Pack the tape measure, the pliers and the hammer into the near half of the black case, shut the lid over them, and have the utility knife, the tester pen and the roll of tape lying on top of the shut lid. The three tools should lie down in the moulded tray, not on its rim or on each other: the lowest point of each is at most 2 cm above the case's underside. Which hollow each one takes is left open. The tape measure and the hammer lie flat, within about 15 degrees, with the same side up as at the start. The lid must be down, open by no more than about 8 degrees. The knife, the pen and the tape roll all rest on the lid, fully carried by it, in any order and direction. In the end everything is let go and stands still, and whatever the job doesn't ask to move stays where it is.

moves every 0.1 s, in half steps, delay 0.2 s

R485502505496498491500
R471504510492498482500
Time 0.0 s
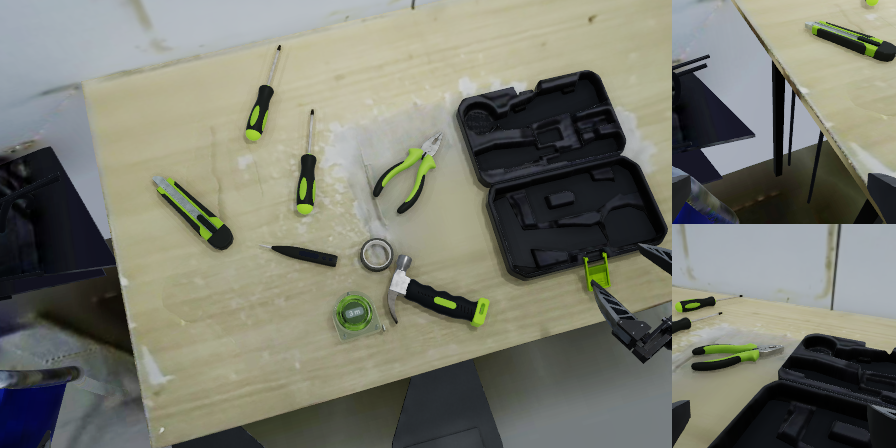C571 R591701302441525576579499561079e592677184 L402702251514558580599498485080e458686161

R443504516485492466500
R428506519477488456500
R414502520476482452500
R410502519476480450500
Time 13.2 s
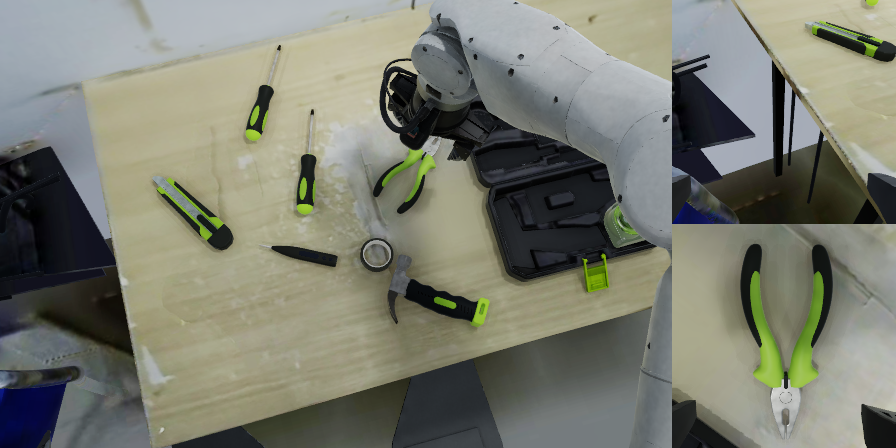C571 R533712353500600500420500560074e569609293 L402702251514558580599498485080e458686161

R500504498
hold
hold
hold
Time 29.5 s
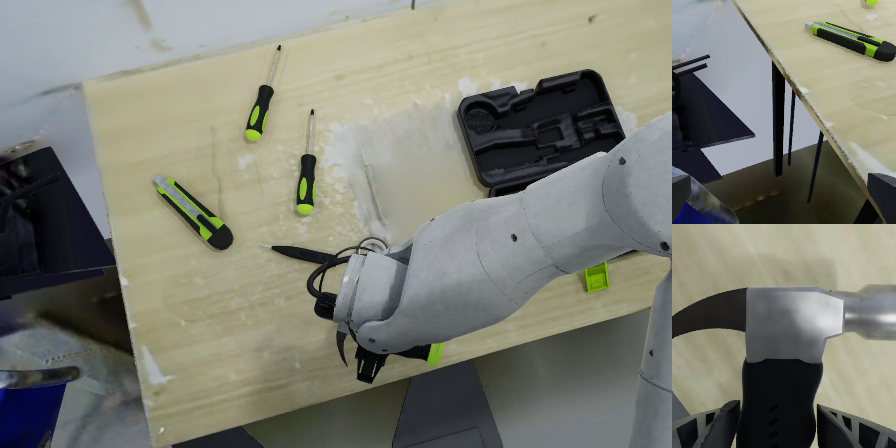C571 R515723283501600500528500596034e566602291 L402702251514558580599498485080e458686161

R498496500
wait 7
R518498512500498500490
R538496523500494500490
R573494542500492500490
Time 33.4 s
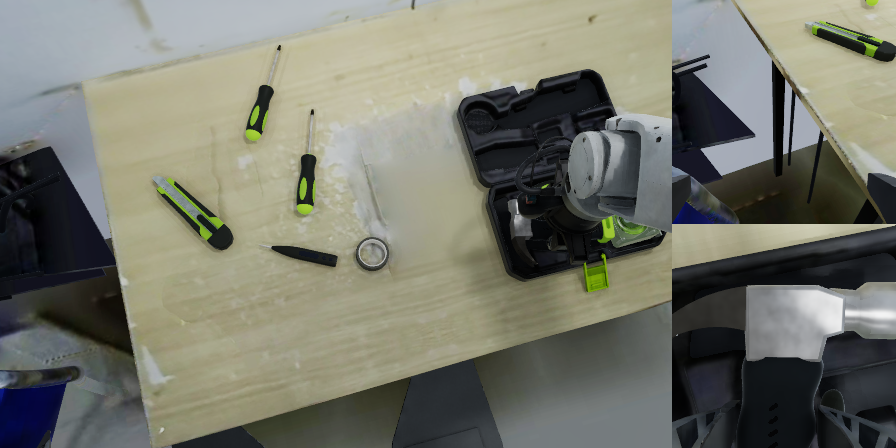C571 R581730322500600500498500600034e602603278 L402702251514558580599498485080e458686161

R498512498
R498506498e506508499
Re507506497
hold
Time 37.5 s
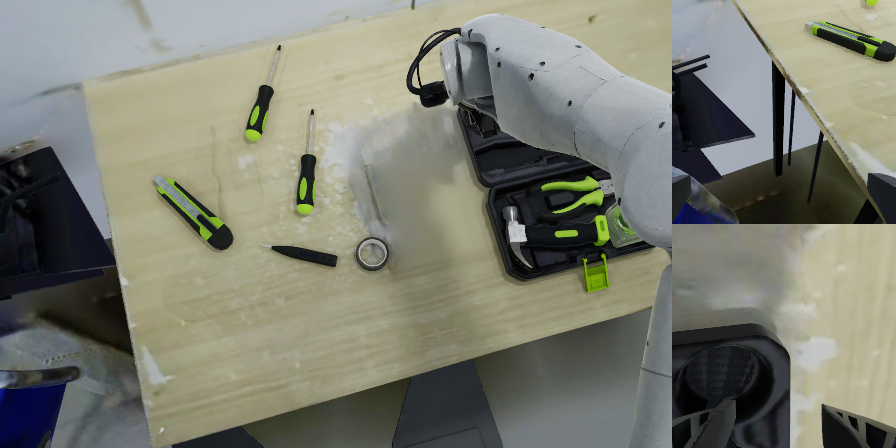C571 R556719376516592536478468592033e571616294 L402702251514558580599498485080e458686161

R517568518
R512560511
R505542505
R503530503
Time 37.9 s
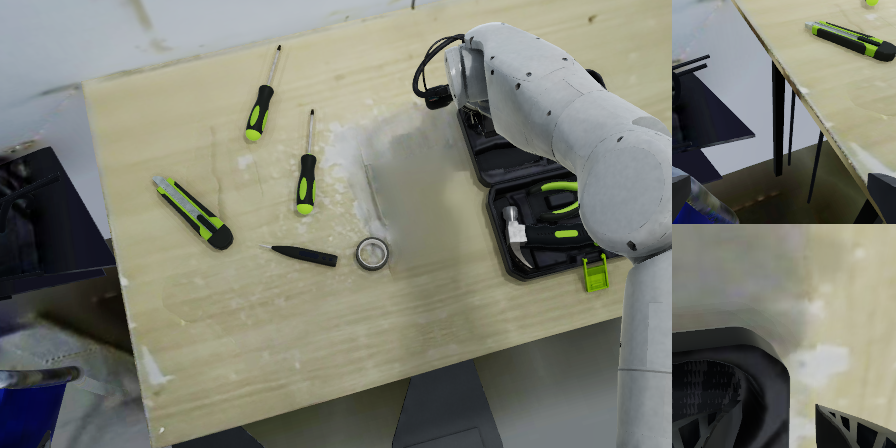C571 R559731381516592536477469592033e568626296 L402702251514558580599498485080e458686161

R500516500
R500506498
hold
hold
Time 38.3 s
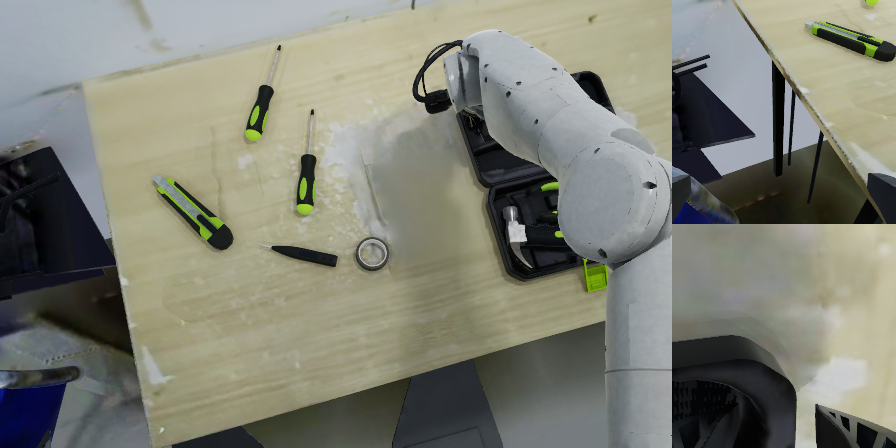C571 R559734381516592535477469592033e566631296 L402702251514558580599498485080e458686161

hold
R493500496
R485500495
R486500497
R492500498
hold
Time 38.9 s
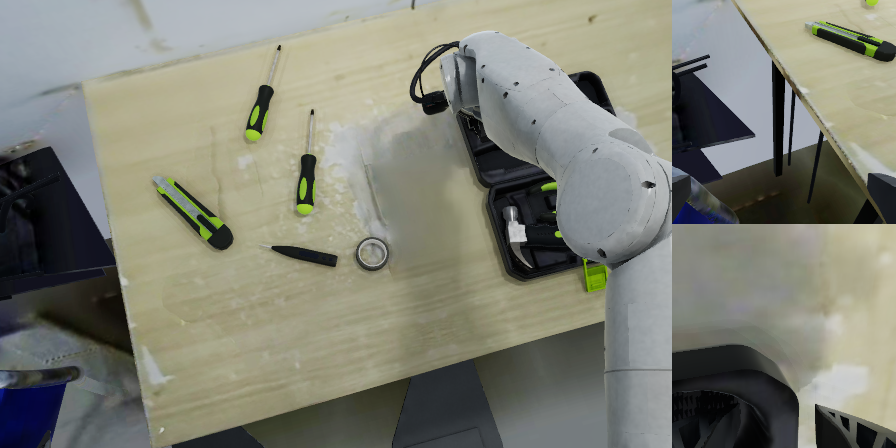C571 R558734381516592535477469592032e566630296 L402702251514558580599498485080e458686161

hold
hold
R500500500500502500467
R500500500500502500467
R500500500500500500481
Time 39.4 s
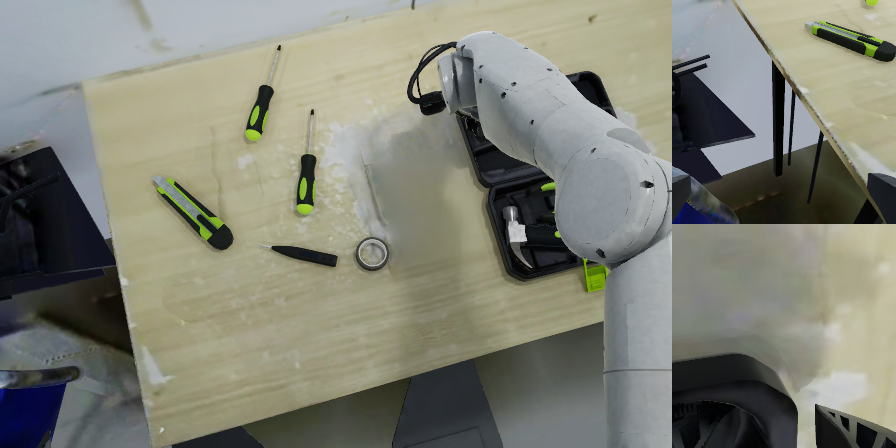C571 R557734380516592535477469592019e565630296 L402702251514558580599498485080e458686161

R500500502500500500482
R500500502500500500482
R500496502
R500490502502500500490
R500478502504500501490
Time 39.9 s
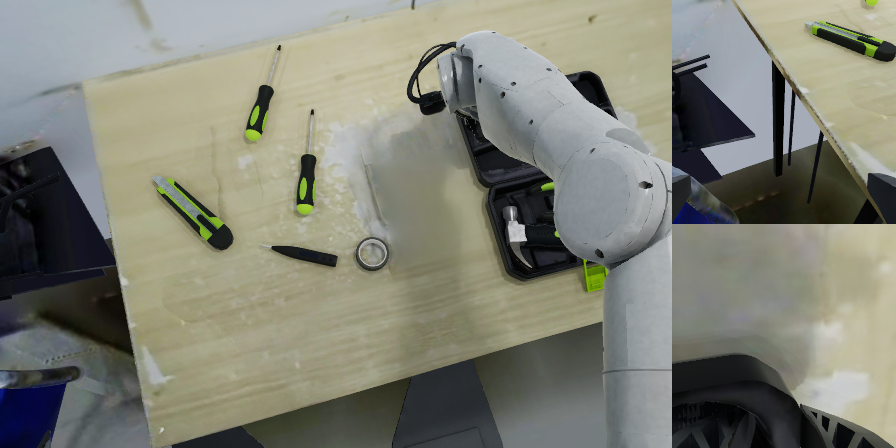C571 R557734380517592534477470593019e566630296 L402702251514558580599498485080e458686161

R501466504
R505454505506500501490
R505446503508500502490
R508438500514500503490
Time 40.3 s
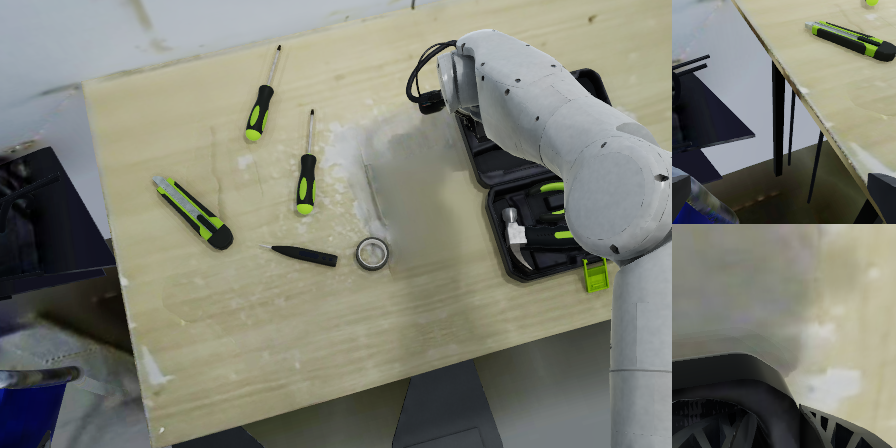C571 R556730380516592536477468592017e568625295 L402702251514558580599498485080e458686161

R509434496518502504490
R510434490527502506490
R511436486539502508490
R512438480543500511490e605478461
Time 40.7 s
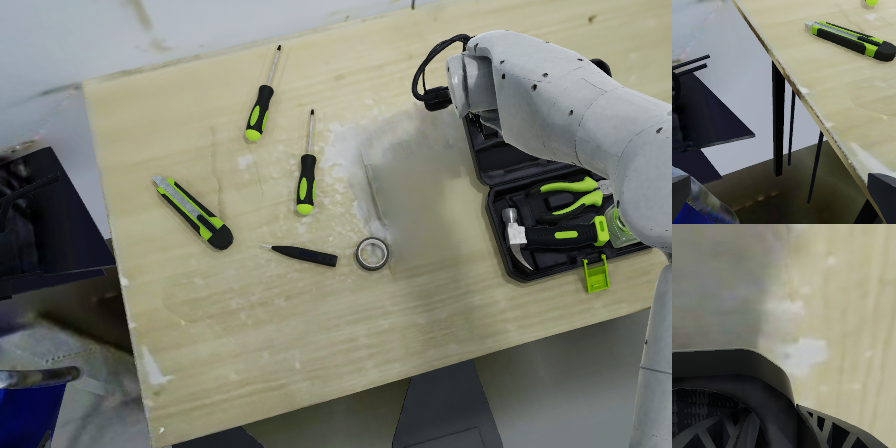C571 R557719378514587547479456587015e578616293 L402702251514558580599498485080e458686161

R513442476541500511490e603498457
R517448471540502513490
R517452467540502513490
R518456463540502513490
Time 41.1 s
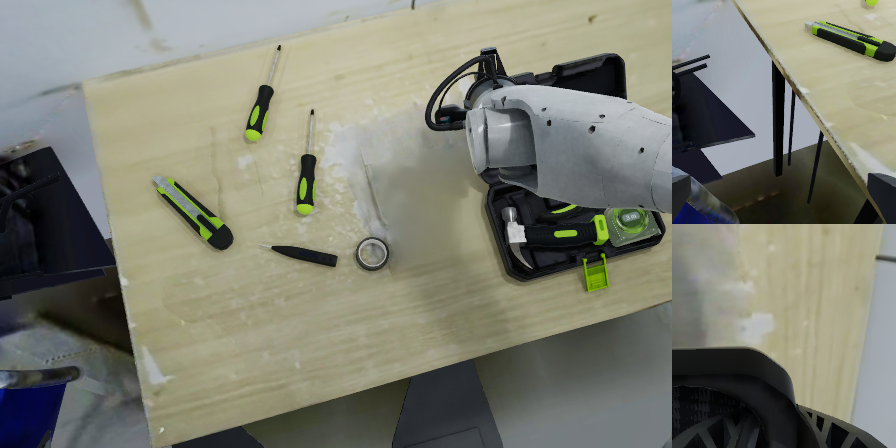C571 R558709373508570571482431570015e595613286 L402702251514558580599498485080e458686161

R517460461540502513490
R516468456541500511490
R516472454541500511490
R519478451539502510490
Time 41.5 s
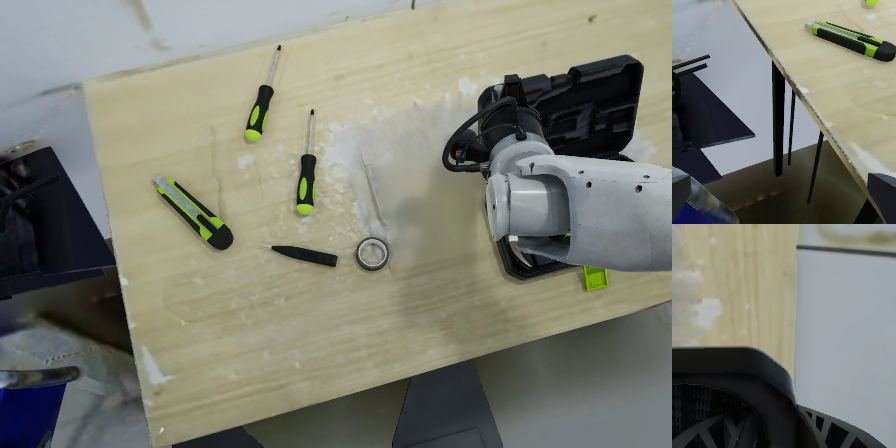C571 R560700365503546588488412546015e608620278 L402702251514558580599498485080e458686161

R519482449539502510490
R517492450533502509490
R516498456529500508490
R511502468522500505490
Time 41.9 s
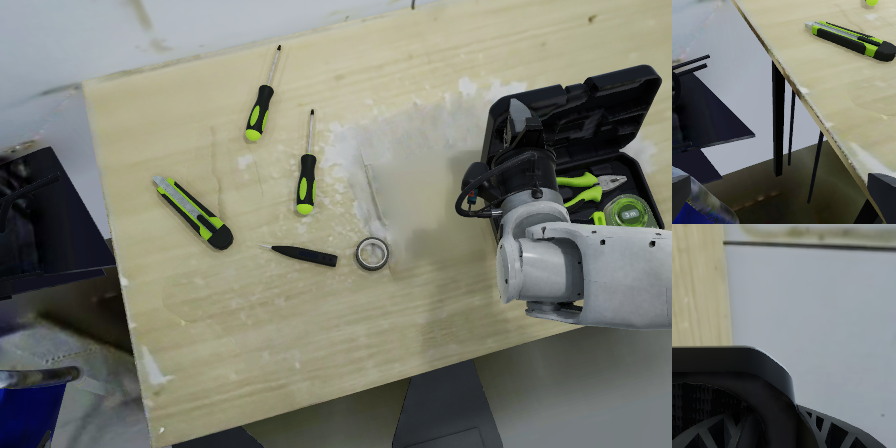C571 R563694356501520598495402520015e614629272 L402702251514558580599498485080e458686161

R509504475514500503490
R506502489508500502490
R503502497
R502502498
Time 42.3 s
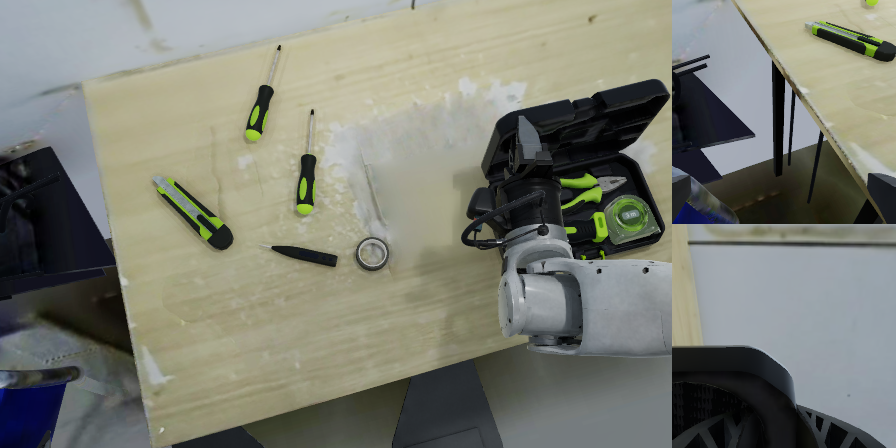C571 R564694351500509600498400509014e615633271 L402702251514558580599498485080e458686161

R504500501
hold
R502500498498502498540
R502500498497502497540
R504498493488500497540
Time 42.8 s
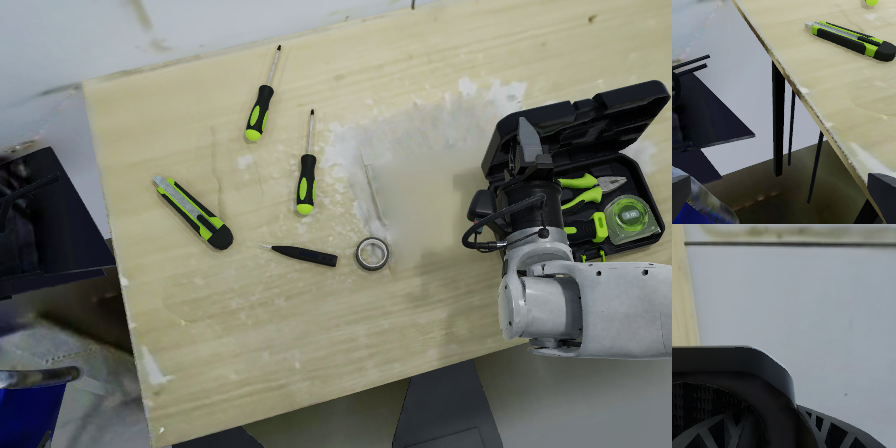C571 R564694351501509600498400509021e616633270 L402702251514558580599498485080e458686161

R507496485484500497537
R511486486475502494524
R513484488465502492511
R518470504459500491500
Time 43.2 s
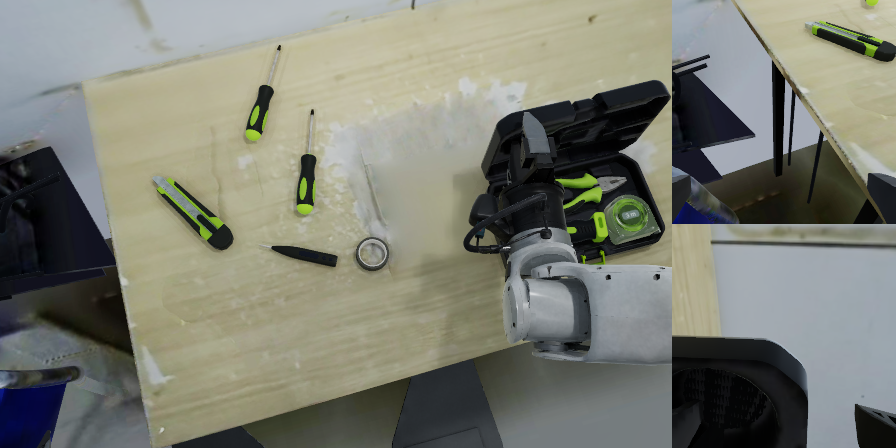C571 R565697347501524597494403524078e619629266 L402702251514558580599498485080e458686161

R521466515455498492500
R529460529451498491500
R531458537447496491500e499430484
R539458545445496488500e482418506
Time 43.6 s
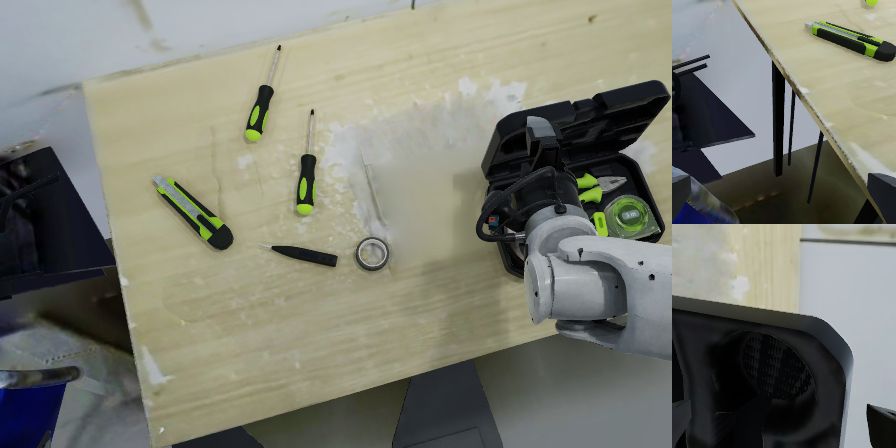C571 R568698345502556583487418555079e622620260 L402702251514558580599498485080e458686161

R542456552449496489500e464414525
R537464547459498489500
R532486532461498490500
R523504517469498491500
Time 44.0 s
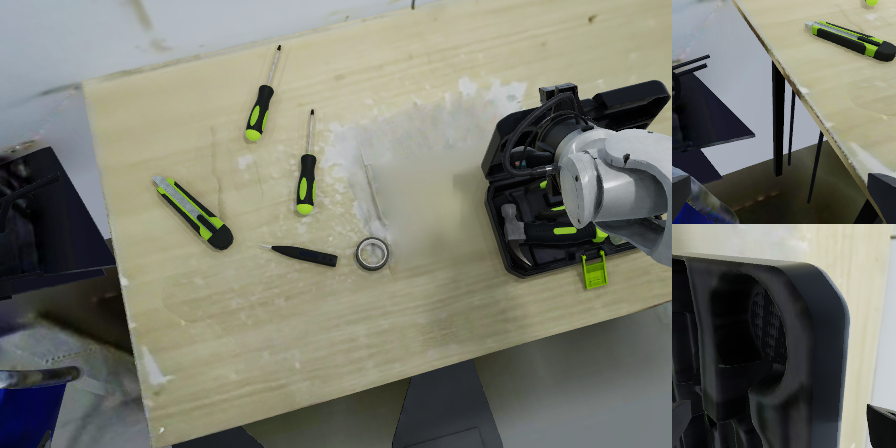C571 R575695351504583556481446582079e618608262 L402702251514558580599498485080e458686161

R520512511475498491500
R511520496479498493500
R508520493484500497500
R507518475488500499500e504510501
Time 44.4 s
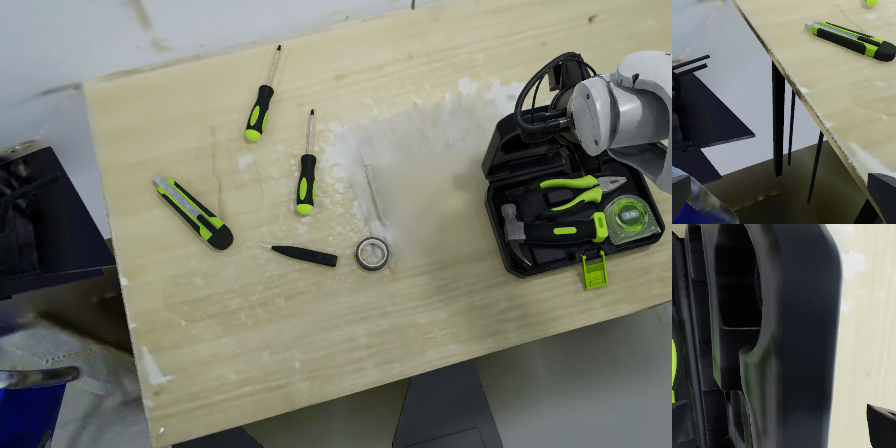C571 R578696353507592538478464591079e612602268 L402702251514558580599498485080e458686161

R512514462490500500500
R513508452491500502500
R516506446491500502500
R517508438491500504500
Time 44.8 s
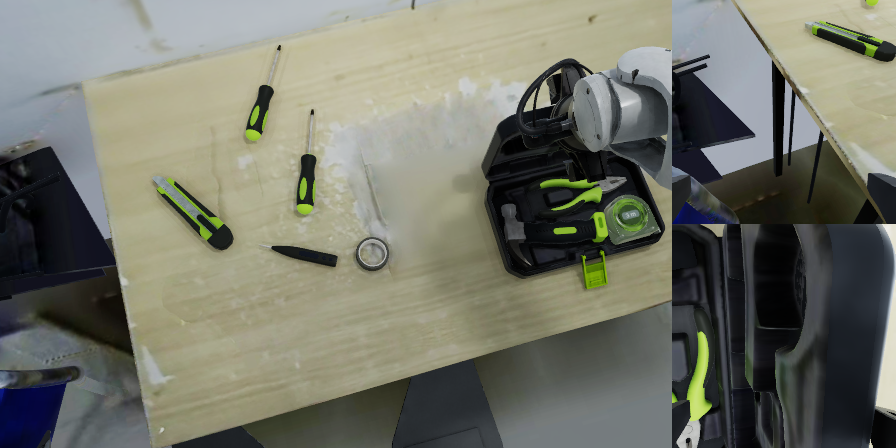C571 R580698347507594532477470593080e613602267 L402702251514558580599498485080e458686161

R516508436493500505500
R514512435492500507500e546540449
R511514439490500506500e544548450
R511522441490500508500
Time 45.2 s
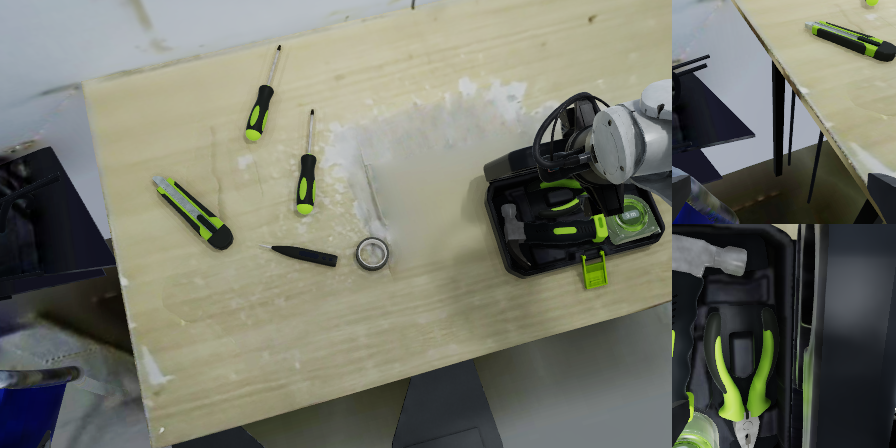C571 R583701334506596526476476594080e620606259 L402702251514558580599498485080e458686161

R511526441490500508500
R508528444490500508500
R502526453492500509500
R502528464494500507500
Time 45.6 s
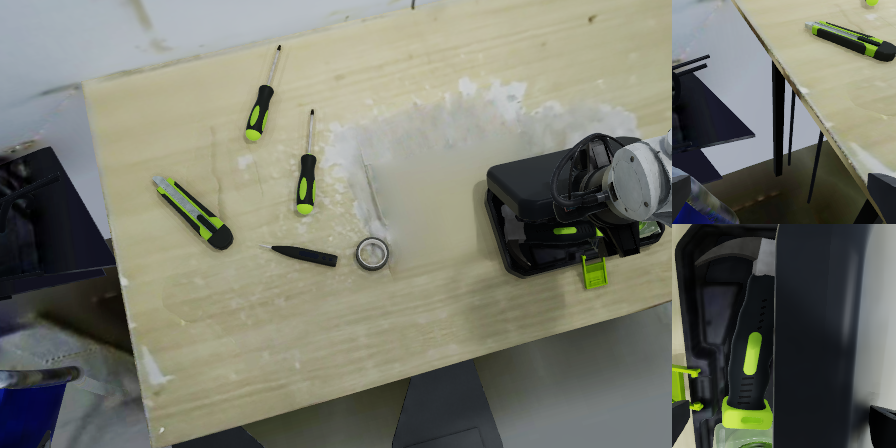C571 R587708320503599517477485596080e626614251 L402702251514558580599498485080e458686161

R504530470495498505500
R508534473493498503500
R507538475493500503500
R506536481494500501500
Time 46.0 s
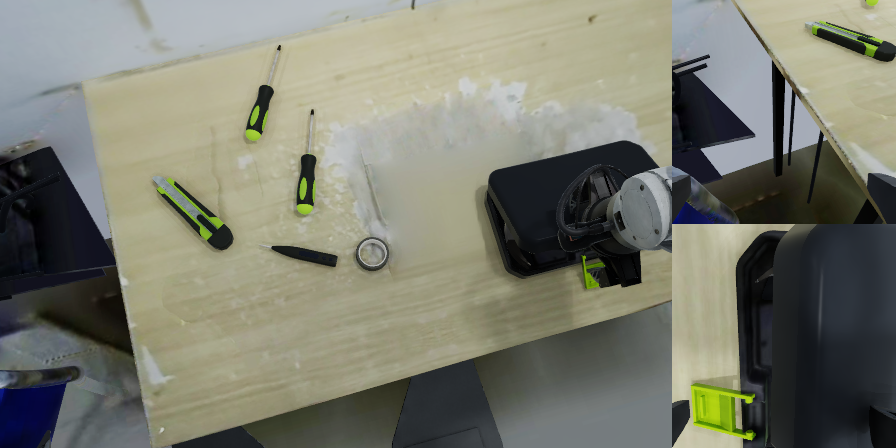C571 R588714313499599511476489596080e628616248 L402702251514558580599498485080e458686161

R506534483494500501500
R503526488
R502522490496502499500
R501516494
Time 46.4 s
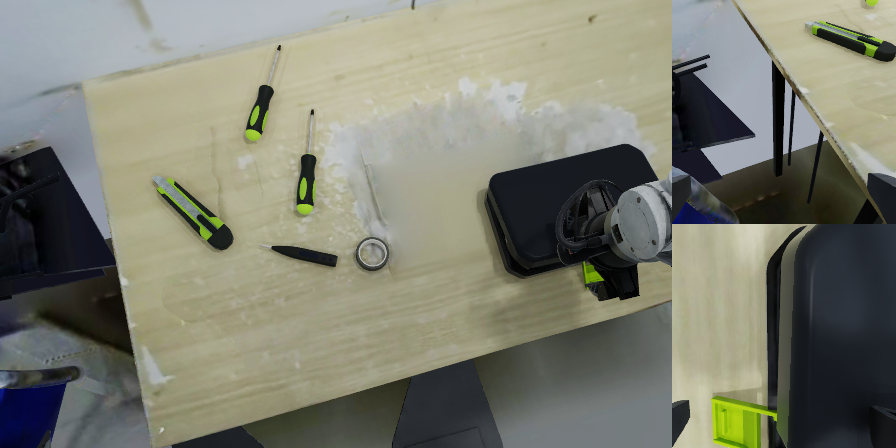C571 R588720310498600508476491597080e628618248 L402702251514558580599498485080e458686161

R499514494e499504504
R501508496e497494505
R505506495
R505504497
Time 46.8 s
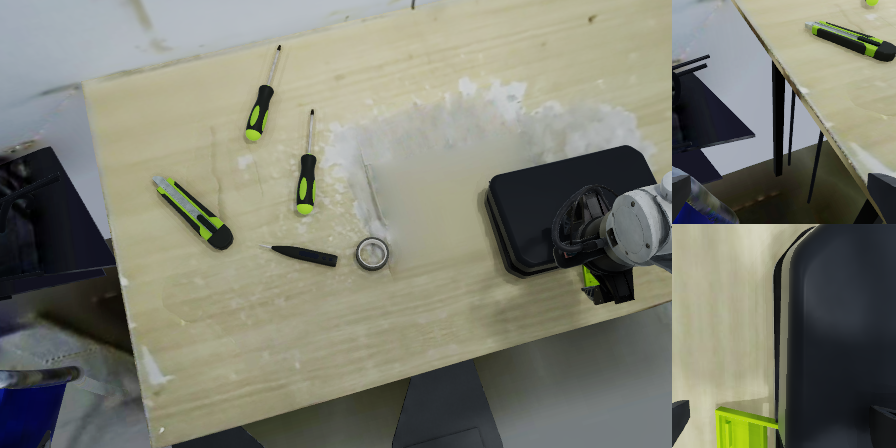C571 R588722309498600507477492597080e628620248 L402702251514558580599498485080e458686161

hold
hold
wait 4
R500476500500500500480
R500452500500500500480
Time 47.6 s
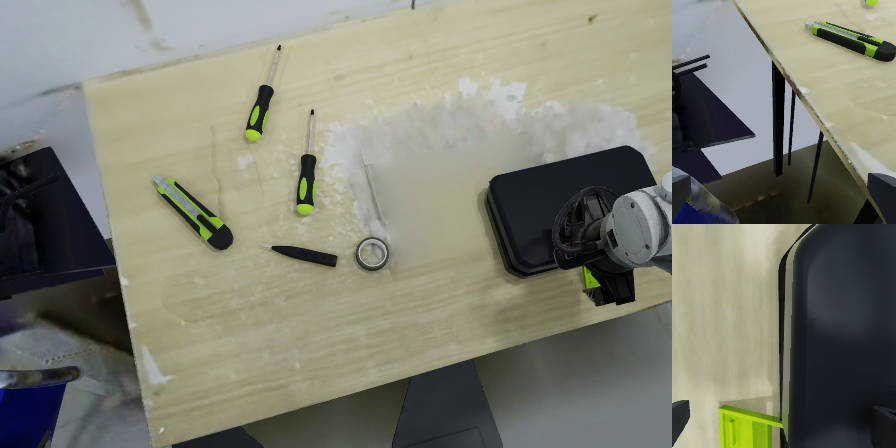C571 R588722309498600507477493597080e628617248 L402702251514558580599498485080e458686161

R469424512504482499488
R435410517508466500500
R393446514510450502500e483484533
R370488513510440502500e465484568
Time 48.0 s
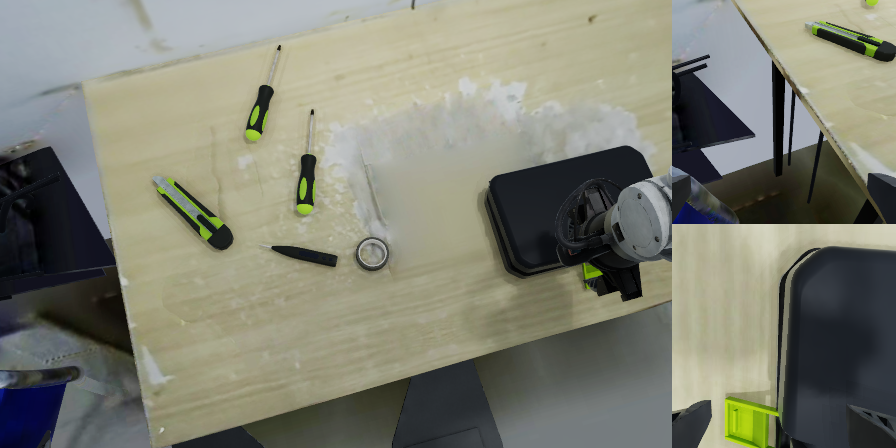C571 R582710310497600508466492594060e625611251 L402702251514558580599498485080e458686161

R367526490502436498500
R365536483501434496500
R364530487505432495500
R366524494508434493500e409484591
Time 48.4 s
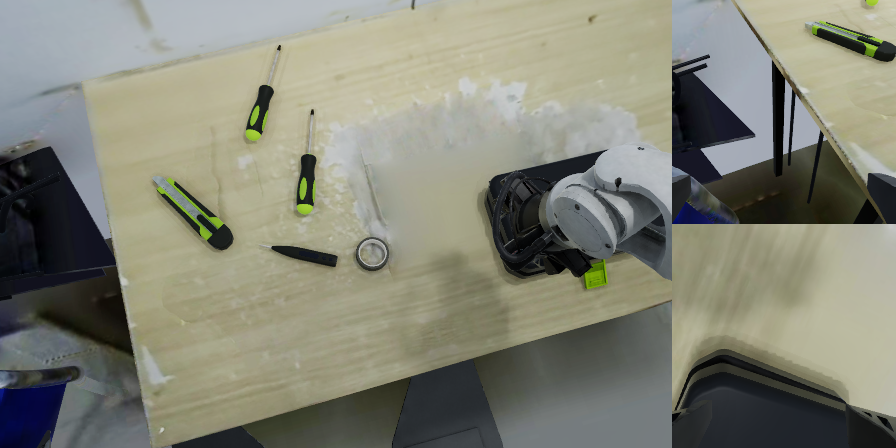C571 R554707315489598515431482570060e616606263 L402702251514558580599498485080e458686161

R365518499511434494500e404496584
R363520499511436494500
R363518501513436495500
R360514504515436495500e391512558
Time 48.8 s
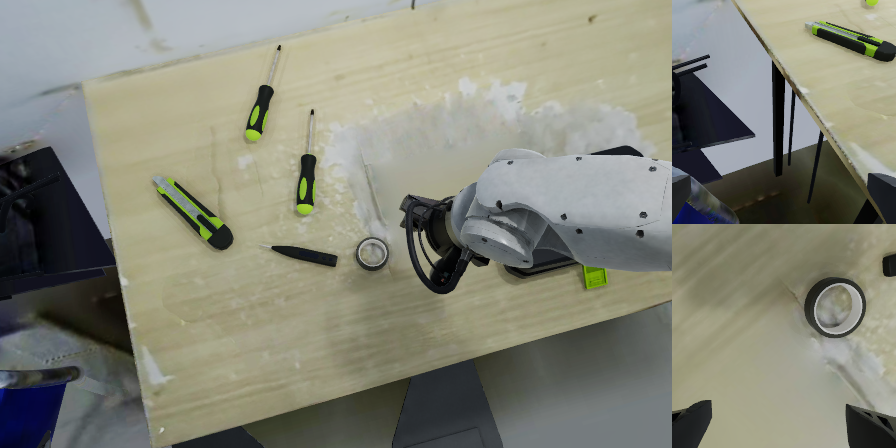C571 R527710316484597517407479531060e597602280 L402702251514558580599498485080e458686161

R360512504518436494500e393520548
R360514502518438494500
R356514502520438494500
R356512506520438492500
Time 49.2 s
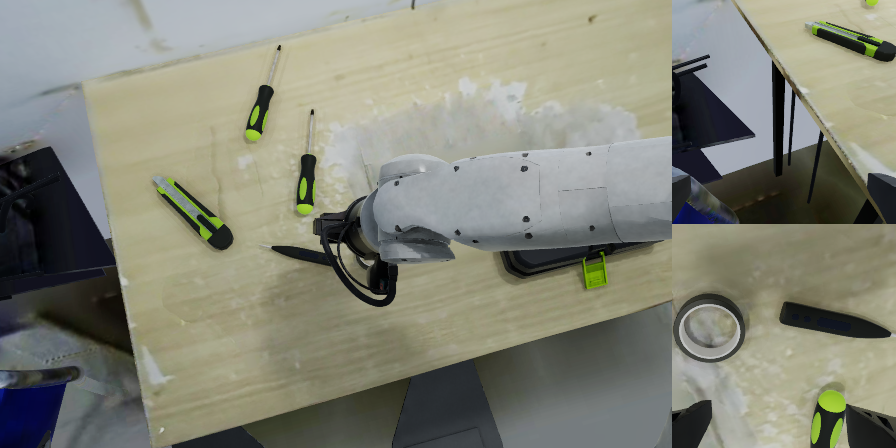C571 R499711318478595521403481485060e576604290 L402702251514558580599498485080e458686161

R358512504520438492500e391534513
R362510505522442493500e398542507
R385512500518454494500
R402510497515460495500
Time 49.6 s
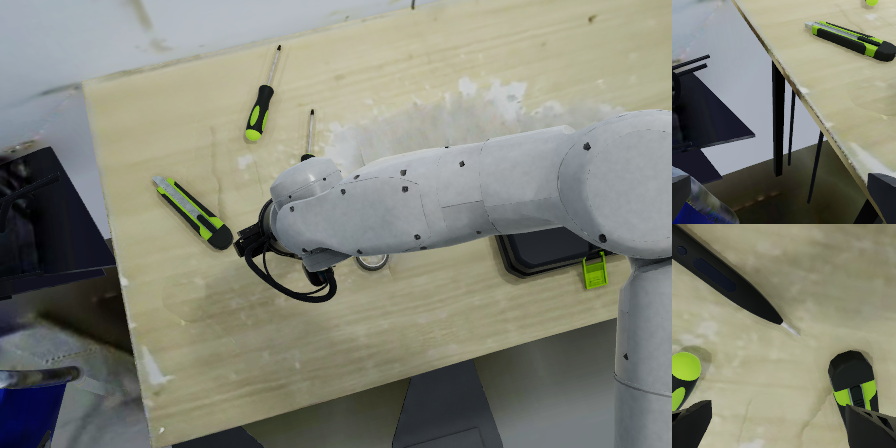C571 R471712321473593526418492443060e555607293 L402702251514558580599498485080e458686161

R431504497511472496500
R455504498507482497500
R478502499504492499500
R492500498
